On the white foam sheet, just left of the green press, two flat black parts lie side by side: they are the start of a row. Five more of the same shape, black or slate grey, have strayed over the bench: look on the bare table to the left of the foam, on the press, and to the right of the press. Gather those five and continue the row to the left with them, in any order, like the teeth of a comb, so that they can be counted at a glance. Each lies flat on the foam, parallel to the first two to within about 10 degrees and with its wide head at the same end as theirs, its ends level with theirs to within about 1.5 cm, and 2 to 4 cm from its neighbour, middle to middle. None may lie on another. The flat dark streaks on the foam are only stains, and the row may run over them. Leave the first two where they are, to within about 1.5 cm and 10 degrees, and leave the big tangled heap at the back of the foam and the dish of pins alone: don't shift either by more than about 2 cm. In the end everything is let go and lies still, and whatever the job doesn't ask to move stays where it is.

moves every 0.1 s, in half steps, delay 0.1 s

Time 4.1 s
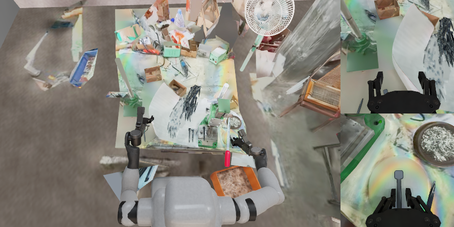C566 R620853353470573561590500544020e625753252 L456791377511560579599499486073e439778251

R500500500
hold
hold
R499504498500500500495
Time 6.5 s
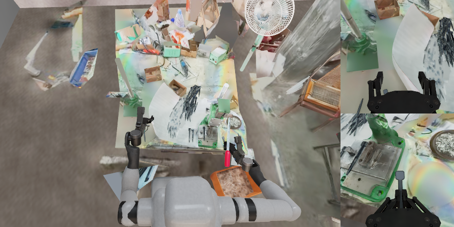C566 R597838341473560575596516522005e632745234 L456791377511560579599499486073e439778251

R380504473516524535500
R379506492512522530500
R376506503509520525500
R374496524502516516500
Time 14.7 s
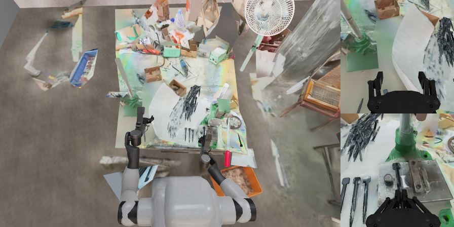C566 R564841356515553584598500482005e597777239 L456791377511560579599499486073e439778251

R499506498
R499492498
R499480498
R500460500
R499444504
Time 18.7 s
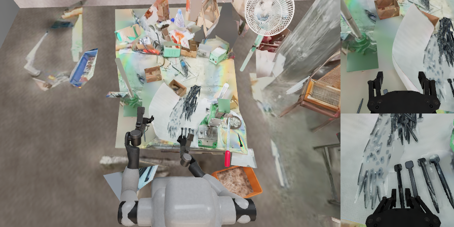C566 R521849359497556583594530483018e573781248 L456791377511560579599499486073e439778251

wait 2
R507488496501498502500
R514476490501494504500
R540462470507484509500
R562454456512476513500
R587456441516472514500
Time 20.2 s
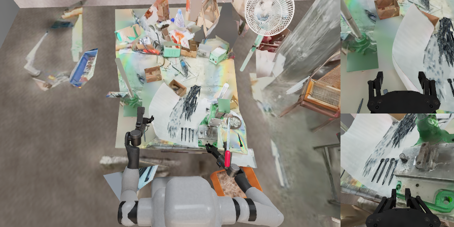C566 R569836338452543576584547526018e622758228 L456791377511560579599499486073e439778251

R630518526463494479500
R624514530458494474500
R623512532455494473500e509484564
R621512533456496469500e497496573
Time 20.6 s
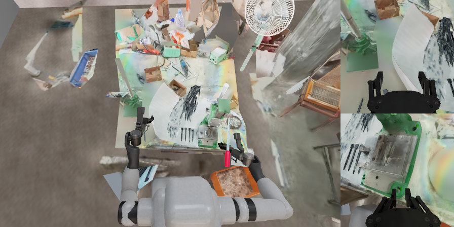C566 R594841340456571555590541518018e629750238 L456791377511560579599499486073e439778251

R621512533457498466500
R616514528459498464500
R617518524460500461500
R599518520466500466500
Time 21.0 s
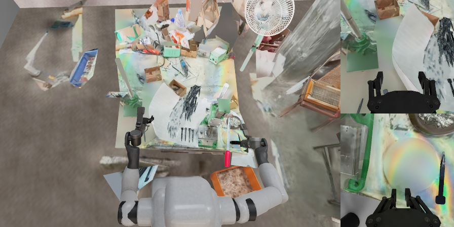C566 R618846344477594526597521510018e627749255 L456791377511560579599499486073e439778251

R585516516471500471500
R565512511479500477500
R550508509486500481500
R526504505493500489500
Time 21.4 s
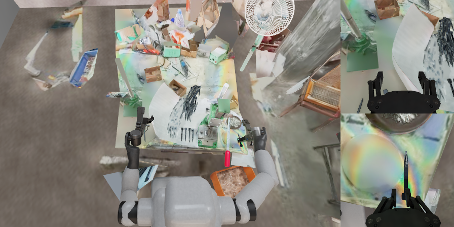C566 R634850346496600508600503508018e620747271 L456791377511560579599499486073e439778251

R507500504
hold
hold
hold
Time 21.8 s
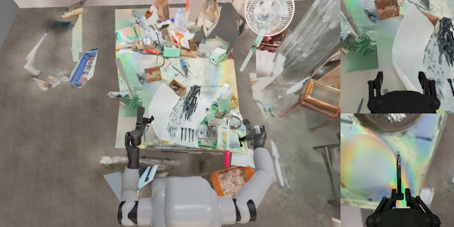C566 R636850346499600506600501508018e618747275 L456791377511560579599499486073e439778251

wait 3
R498504501
R496510501
R496512501502498499500
R498512501
R499514498
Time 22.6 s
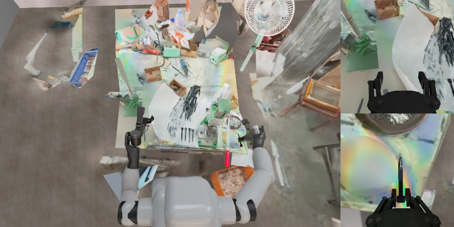C566 R636851347499600507600500509018e617748275 L456791377511560579599499486073e439778251

R499512498
R499510498
R500506500
R501506502
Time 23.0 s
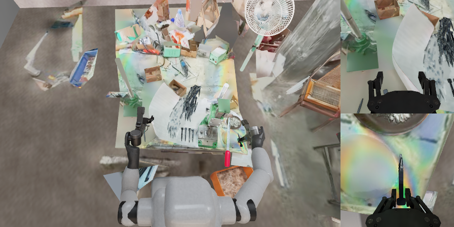C566 R636854346499600507600500509018e616748276 L456791377511560579599499486073e439778251

R501506502
R500506500
R500506500
R500508500
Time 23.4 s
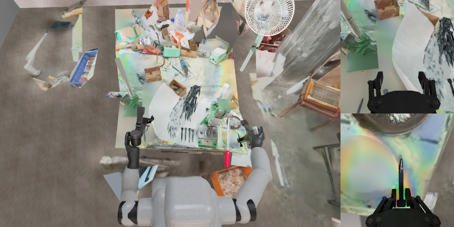C566 R636854347499600507600500509018e615749277 L456791377511560579599499486073e439778251

R500500500
R500500500
hold
hold
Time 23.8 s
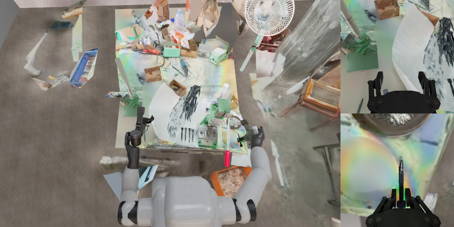C566 R636854347499600507600501509018e614749277 L456791377511560579599499486073e439778251

R500502500500500500495
R500506500500500500495
R500506500500500500492
R498508499500500500493
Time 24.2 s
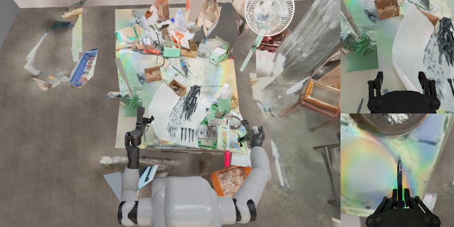C566 R636855347499600507600500509013e614749278 L456791377511560579599499486073e439778251

R496506499501500502495
R496504499501500502495
R495504497500500500495
R495504497500500500495
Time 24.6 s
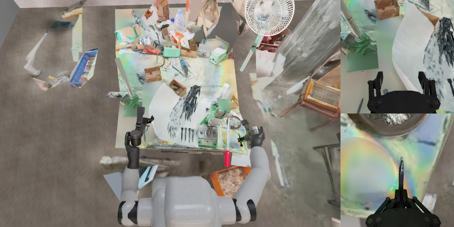C566 R637855347499600507600500509005e613749278 L456791377511560579599499486073e439778251

R495504497
R495504497
R495504497499500502505
R497504497
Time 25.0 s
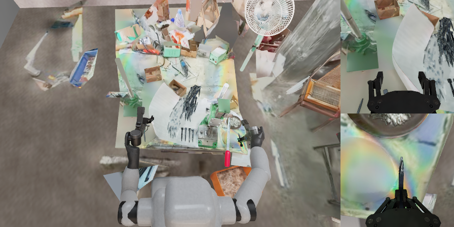C566 R636855347500600507600500509005e614749278 L456791377511560579599499486073e439778251

R497504497
R495504497
R495504497
R495484497
R495466495501496502500
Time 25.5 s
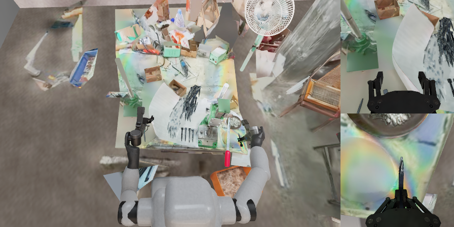C566 R636855347499600507600501509005e615748277 L456791377511560579599499486073e439778251

R499428496505490503500
R496404493507484504500
R489380491510476508500
R484370486511470511500
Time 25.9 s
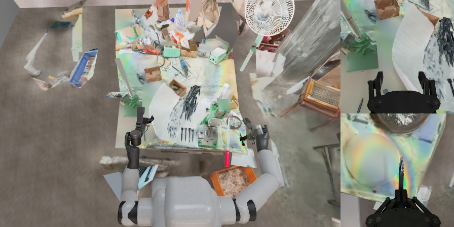C566 R635840346495599510598503517005e625742268 L456791377511560579599499486073e439778251

R486368485513468509500
R486368487514468506500
R475368486518464505500
R471370485520462505500
